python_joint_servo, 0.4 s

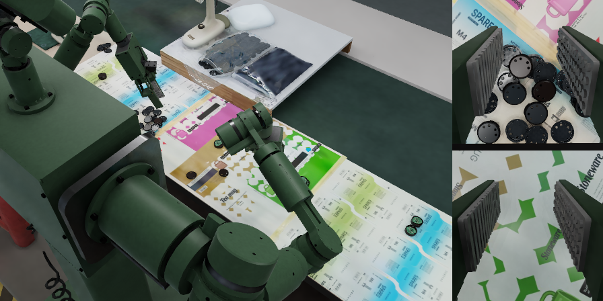R joints 147 -89 22 85 35 -84 -139, 527 -103 51, 41 22 -88, 48 -88 1, 37. L joints -117 -91 121 -120 -23 122 3, 453 254 110, 22 -26 -94, -77 -64 0, 37. Camera -212 -578 1022, 52 43 -74, 65 -76 0
right.servo_j([2.567, -1.546, 0.393, 1.479, 0.614, -1.470, -2.422])
right.gripper.move(0.037)
left.servo_j([-2.034, -1.583, 2.111, -2.099, -0.402, 2.131, 0.061])
left.gripper.move(0.037)

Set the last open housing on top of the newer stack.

right.servo_j([2.609, -1.854, 0.303, 1.193, 0.565, -1.421, -2.321])
right.gripper.move(0.038)
left.gripper.move(0.038)
